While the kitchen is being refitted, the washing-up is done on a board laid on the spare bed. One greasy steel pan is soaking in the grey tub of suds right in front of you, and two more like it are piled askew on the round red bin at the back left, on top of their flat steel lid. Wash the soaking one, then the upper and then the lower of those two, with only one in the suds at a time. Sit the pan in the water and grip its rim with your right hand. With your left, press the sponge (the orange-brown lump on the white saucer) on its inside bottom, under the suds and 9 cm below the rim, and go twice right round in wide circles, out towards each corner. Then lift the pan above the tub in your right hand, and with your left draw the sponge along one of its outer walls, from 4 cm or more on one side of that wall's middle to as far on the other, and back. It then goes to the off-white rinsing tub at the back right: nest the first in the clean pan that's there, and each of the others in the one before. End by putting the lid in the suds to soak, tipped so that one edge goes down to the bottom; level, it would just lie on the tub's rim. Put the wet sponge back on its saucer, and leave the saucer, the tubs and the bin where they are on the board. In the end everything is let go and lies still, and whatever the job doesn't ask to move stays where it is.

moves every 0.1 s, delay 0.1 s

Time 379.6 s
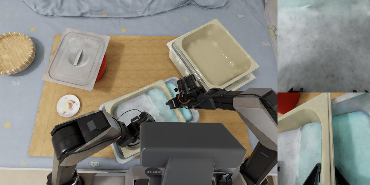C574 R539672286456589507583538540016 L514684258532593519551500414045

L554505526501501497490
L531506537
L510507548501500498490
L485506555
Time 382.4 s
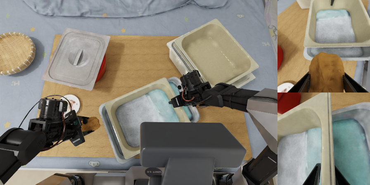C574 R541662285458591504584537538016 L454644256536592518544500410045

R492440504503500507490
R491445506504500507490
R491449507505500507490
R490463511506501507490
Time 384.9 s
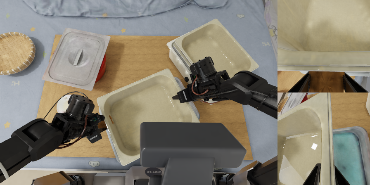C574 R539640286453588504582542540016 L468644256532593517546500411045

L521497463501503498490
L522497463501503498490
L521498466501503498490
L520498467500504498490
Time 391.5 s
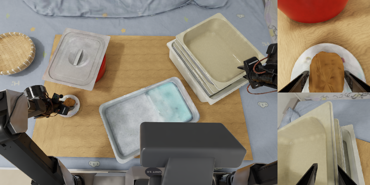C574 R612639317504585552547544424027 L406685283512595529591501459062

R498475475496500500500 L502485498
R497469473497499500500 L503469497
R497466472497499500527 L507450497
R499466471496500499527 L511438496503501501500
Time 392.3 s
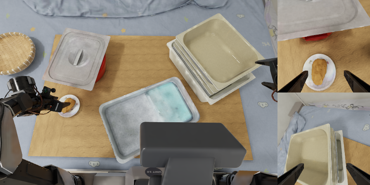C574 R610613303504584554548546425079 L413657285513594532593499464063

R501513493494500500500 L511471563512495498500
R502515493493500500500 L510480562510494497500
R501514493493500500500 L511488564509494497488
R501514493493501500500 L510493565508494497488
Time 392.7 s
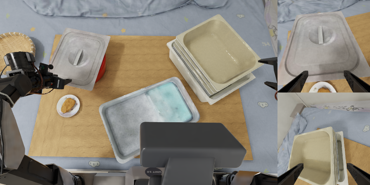C574 R610611303504584554548546426080 L417644310512586549596502474061

R501511495495501500500 L509501555506496497483
R500507497497500500500 L507506545504497498489
R500504498 L504508523501499499494
R500502499 L502506508
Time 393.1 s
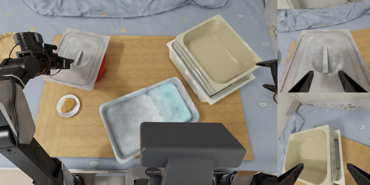C574 R611614301504586551548543423080 L419642329511581557598501480044

L500504500
hold
hold
hold
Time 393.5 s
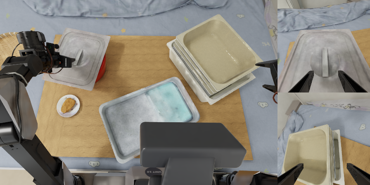C574 R611614301504586550548542423080 L420644330512582557598500480043

hold
L502510506
L504519513
L505527516
L505530516
L504528514499499500494
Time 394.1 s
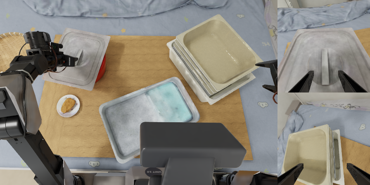C574 R611614301504586550548542423080 L421649335511581557598501479043

L504525513499499500494
L504523512499500499493
L504522513
L502515508499500500464
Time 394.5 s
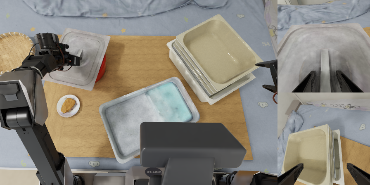C574 R611614301504586550548542423080 L422657340511581557598500480036

L502508503499500500465
L501503501500500500479
L501501500500500500485
L501501500500500500485
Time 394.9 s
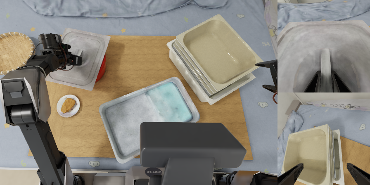C574 R611614301504586550548542423080 L422660342511582557598501480016

L501500500500500500485
L501495500
L501490500
L501481500
L500473501
L500463503
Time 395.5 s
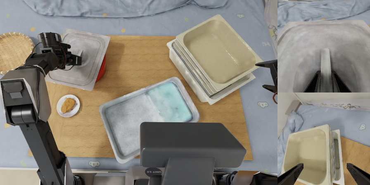C574 R611614301504586550548542423080 L422659340511584553598499480016

L499455506505501501490
L498461508506501501490
L499473507506500501490
L499485505504500500490
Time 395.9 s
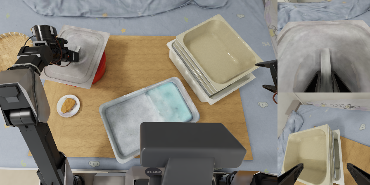C574 R611614301504586550548542423080 L423650340511584553598499480016

L499489503503500500490
L499488504504500501490
L499488505504500501490
L499489503503500500490
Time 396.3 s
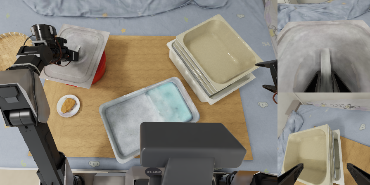C574 R611614301504586550548542423080 L423649341511583554598500480016

L499492502
L499495501
L499498501
hold
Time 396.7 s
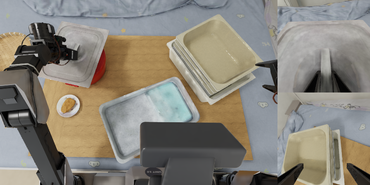C574 R611614301504586550548542423080 L423647341511583555598500480016

hold
hold
L507499495501502501490
L513499490501504502490
L526497480502508503490
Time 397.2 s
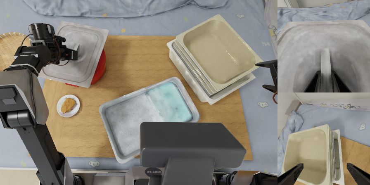C574 R611614301504586550548542423080 L423648340511582556598501479016

L538494474504511503490
L549491465504514504490
L553489460505516505490
L555488459505517505490
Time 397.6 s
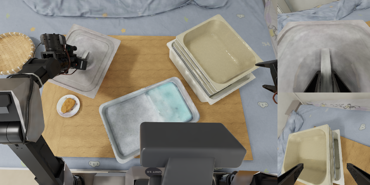C574 R611614301504586550548542423080 L437647330515581557593508465016

L555489459505516505490
L555490459505516504490
L556491458505517504490
L555492458505517505490
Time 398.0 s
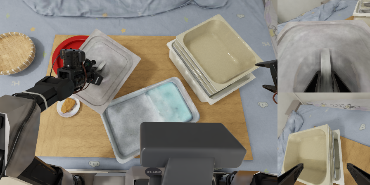C574 R611614301504586550548542423080 L461644313522578558581518444016

L556493459505517505490
L556496459505517504490
L556498458504517504490
L556502457504517505490
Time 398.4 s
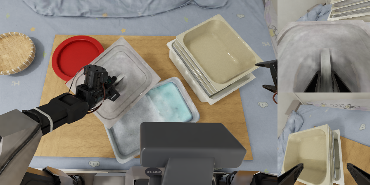C574 R611614301504586550548542423080 L479642301528576558568527432016

L557503458504518505490
L556507458504518505490
L555511458503517505490
L544517465502514505490
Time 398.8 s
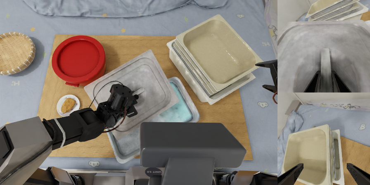C574 R611614301504586550548542423080 L499642286535574557551536421016

L535521472501511504490
L519532483500506504490
L510541489500504503490
L503549493499502503490
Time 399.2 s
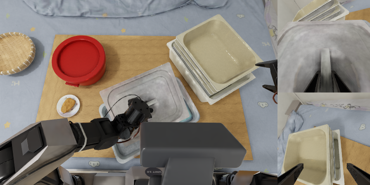C574 R611614301504586550548542423080 L511648278540573555540540418016

L499552495498501503490
L498550496498501504490
L498547495498501504490
L499539495498501503490
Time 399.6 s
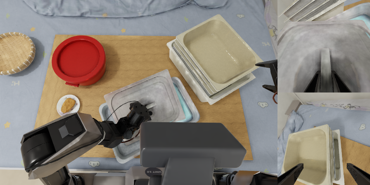C574 R611614301504586550548542423080 L511663278540573555540540418016

L499532494498501502490
L499526495
L499523496
L499516496499501502517
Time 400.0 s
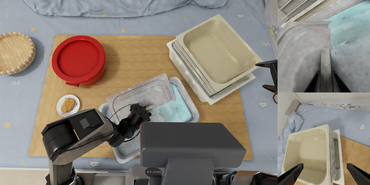C574 R611614301504586550548542423080 L511673278539574554540539417016

L499511496499501502517
L499506496500501502514
L497509493498501503500
L497510493498502503500
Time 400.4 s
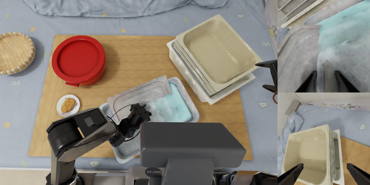C574 R611614301504586550548542423080 L512674279540573555541540418031

L497509493498502503500
L497508494498501503500
L493497489
L489486483
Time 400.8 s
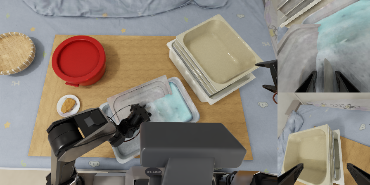C574 R611614301504586550548542423080 L511674278540574554539540417031

L485472481
L483462483
L477455485501500498519
L473451487502500498519
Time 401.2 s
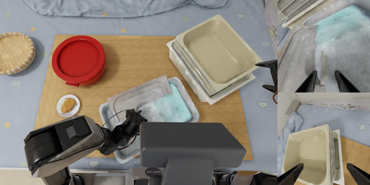C574 R611614301504586550548542423080 L505667270538576552537539416035

L469446491502499497530
L468445492502499497521
L473451495503498497522
L479458497503498496513
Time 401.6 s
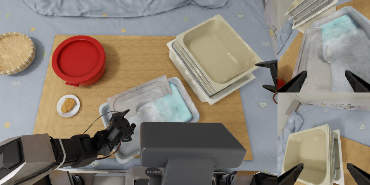C574 R611614301504586550548542423080 L493650264537577552536539416070

L489475499502499496507
L496488501
L499496501
hold
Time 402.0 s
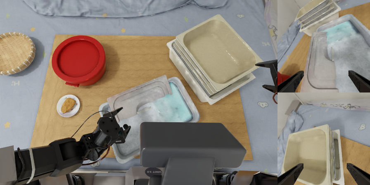C574 R611614301504586550548542423080 L489642264539575554539540417079

hold
hold
hold
hold
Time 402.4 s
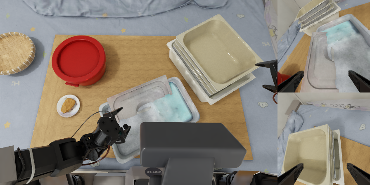C574 R611614301504586550548542423080 L489642264539575554539540417079

hold
hold
hold
hold
